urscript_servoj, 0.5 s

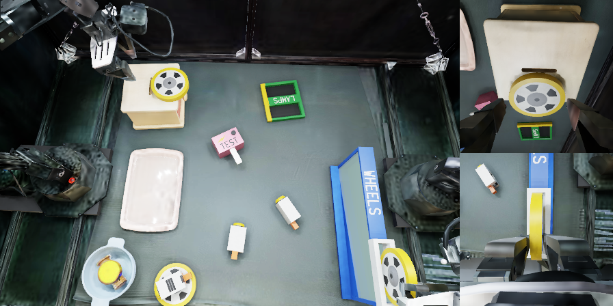R joints 58 -4 6 -14 103 148, -223 -277 236, 35 6 -94, 1 -100 -6, 14. L joints 62 -18 26 -16 72 59, 238 285 206, 3 -33 -94, 99 11 0, 61. Camera -201 28 784, 36 2 -93, 4 -100 -1
servoj([1.0160, -0.0645, 0.0994, -0.2399, 1.7912, 2.5835]) # right
rq_move(201) # right
servoj([1.0889, -0.3182, 0.4509, -0.2858, 1.2486, 1.0291]) # left
rq_move(12) # left

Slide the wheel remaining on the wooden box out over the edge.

servoj([1.0179, -0.0748, 0.1455, -0.2358, 1.7428, 2.5948]) # right
rq_move(255) # right
rq_move(14) # left
